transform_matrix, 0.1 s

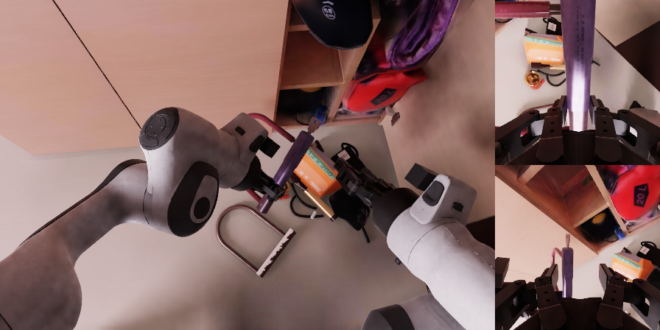R 378 -262 455, 71 31 -63, -13 -83 -55, 51. L 387 -130 322, -3 -52 -85, -70 -60 39, 27. Camera 186 -86 1098, 30 1 -95, 0 -100 -1
right matrix: 0.692 -0.132 0.709 0.378 -0.473 -0.826 0.308 -0.262 0.545 -0.549 -0.634 0.455; gripper: 0.051
left matrix: 0.715 -0.699 -0.034 0.387 -0.609 -0.598 -0.521 -0.130 0.344 0.393 -0.853 0.322; gripper: 0.027

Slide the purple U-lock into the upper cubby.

right matrix: 0.692 -0.133 0.709 0.377 -0.473 -0.826 0.308 -0.262 0.545 -0.548 -0.634 0.455
left matrix: 0.471 -0.877 -0.089 0.398 -0.703 -0.312 -0.639 -0.179 0.533 0.364 -0.764 0.369; gripper: 0.000
